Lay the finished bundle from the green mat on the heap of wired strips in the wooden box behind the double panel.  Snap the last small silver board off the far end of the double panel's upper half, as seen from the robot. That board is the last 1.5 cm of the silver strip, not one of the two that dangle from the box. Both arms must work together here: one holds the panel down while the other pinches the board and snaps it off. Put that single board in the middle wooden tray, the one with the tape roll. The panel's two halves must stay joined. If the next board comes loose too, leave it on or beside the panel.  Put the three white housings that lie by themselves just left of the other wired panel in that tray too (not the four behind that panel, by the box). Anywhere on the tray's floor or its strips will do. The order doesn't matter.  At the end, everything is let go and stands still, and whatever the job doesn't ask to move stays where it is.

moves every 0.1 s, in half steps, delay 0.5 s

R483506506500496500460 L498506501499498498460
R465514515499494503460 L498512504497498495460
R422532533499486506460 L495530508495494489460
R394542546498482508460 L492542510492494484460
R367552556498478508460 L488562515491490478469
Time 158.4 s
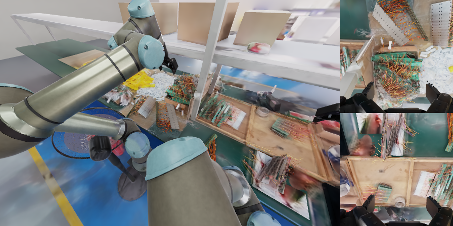C547 R639573302528588538418501557088 L495569398527586542415501553087

R364552555498478508460 L486570519487488473479
R363554556500476507472 L485580521486486471489
R364552555500476507487 L484582520485484469500
R364554558498476508500 L484584520485484469500
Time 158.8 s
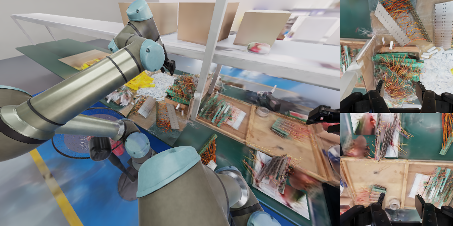C547 R630576305524589539415500553049 L494572399530586541414505551052

R364554558498476508500 L484584520484484467500
R366556561498476508500 L485584521484486467500
R368556565498476508500 L484582520485486469500
R371558570498476508500 L484584520485484469500
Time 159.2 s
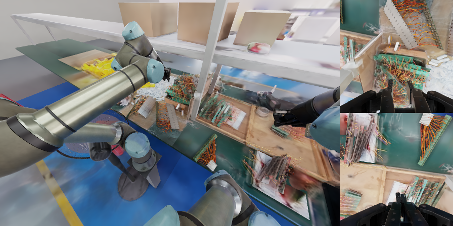C547 R606586316514590541408496540001 L492585402542583537413524544026

R372560571498476508500 L484582520485484469500
R376560574498476508500 L482584521484484467500
R377560578496476509500 L484582520487486468500
R382562582498476508500 L486582519487488473500
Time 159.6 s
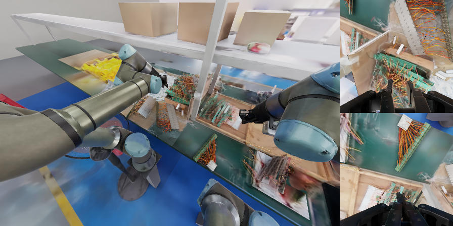C547 R581596326503591542404491526000 L489600406555576534417545533026

R382560587498476508500 L489578516489490476500
R387560591498476508500 L493572511491492482500
R388560592499476510500 L495566508493492485500
R389560594499478510500 L499560506495496492500
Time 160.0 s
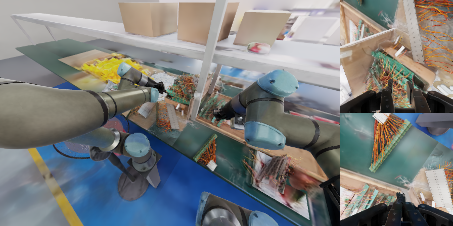C547 R558606339492591540402486511000 L486615410566567534425563520026

R389562594499478510500 L499558506497496495500
R392564595498478508500 L499548503
R393568593498476508500 L501540502
R408572582499482506500 L503526501
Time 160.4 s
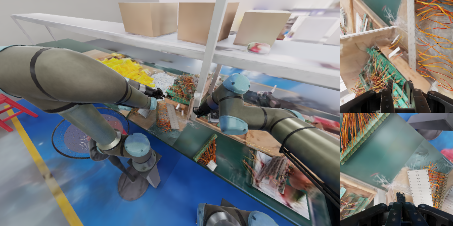C547 R537618355481591537402481496000 L485628413573559534434574512026

R423574573500486504500 L503520501
R443578555499492503500 L500510500
R451578550 L500504500
R468562535
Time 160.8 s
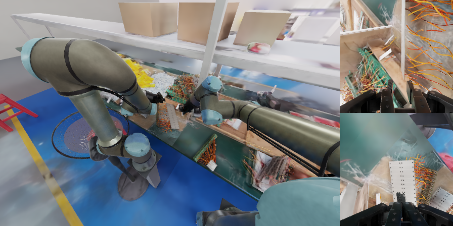C547 R518629372471590533405475483000 L484638413574558535436576509026

R477544524
R490518511
R494508506
hold
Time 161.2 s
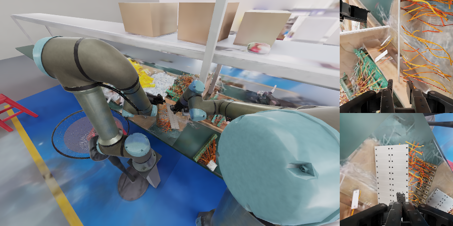C547 R504643384466589530407473475000 L485641414574558535436576509026

hold
hold
R500508500 L510510505
R502516499 L521518510
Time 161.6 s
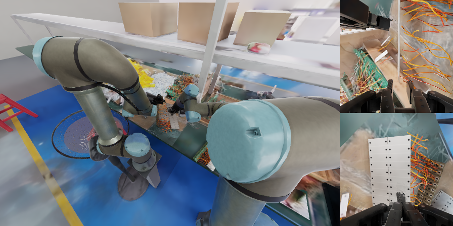C547 R501650388466589529407472475000 L485641414574558535436576509026

R502522499 L531524516
R502522499 L531522516
R502518499 L530522517
R502514499 L527522513
R502512499 L523518514
R502510499 L521514510
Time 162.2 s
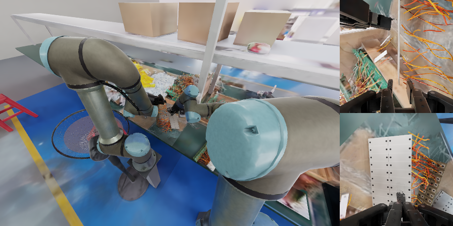C547 R501652388466589529407473475000 L487643415574558535436576509026

R502510499 L511508507499500498488
R502510499 L507504503499500498488
R502508499 L501502502500500500474
R502506499 L499500503500500500485
